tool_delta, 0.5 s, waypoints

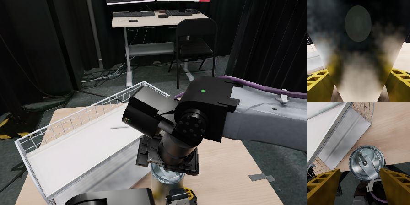R 22 387 281, -14 92 37, 98 18 -7, 76. L 35 549 290, -21 2 98, 98 2 21, 86. Camera 595, 0 60 80, 100 1 0

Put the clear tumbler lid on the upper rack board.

R500472496530508467494 L500500500500500500473
